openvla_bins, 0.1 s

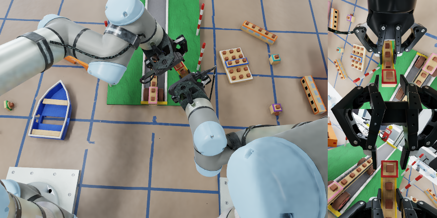R 74 -113 834, -13 -62 77, 82 -51 -26, 31. L 38 -150 798, 41 21 89, -82 51 26, 47. Camera 900, 1 -39 -92

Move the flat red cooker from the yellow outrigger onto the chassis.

128 128 128 128 128 128 0 128 128 128 128 129 128 18
